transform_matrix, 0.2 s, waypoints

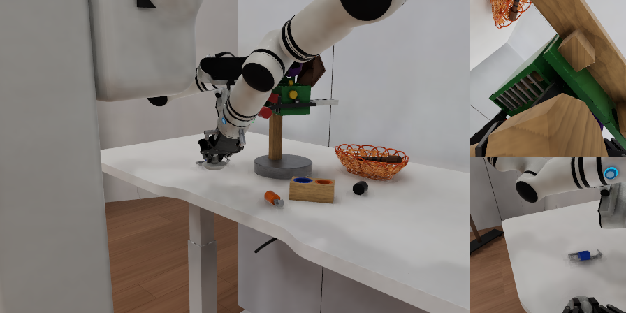R 232 43 67, 33 72 -61, 91 -41 0, 17. L 384 -36 275, 42 -87 26, 57 47 67, 51. Camera -362 -607 282, 69 68 -24, 70 -71 0
right matrix: 0.252 0.911 0.325 0.232 0.558 -0.412 0.720 0.043 0.791 0.000 -0.612 0.067; gripper: 0.017
left matrix: 0.706 0.573 0.416 0.384 0.131 0.471 -0.872 -0.036 -0.696 0.670 0.258 0.275; gripper: 0.051

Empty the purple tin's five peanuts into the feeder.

right matrix: 0.253 0.911 0.326 0.232 0.558 -0.412 0.720 0.043 0.790 0.000 -0.613 0.067; gripper: 0.000
left matrix: 0.709 0.569 0.416 0.384 0.133 0.471 -0.872 -0.036 -0.692 0.674 0.258 0.276; gripper: 0.010
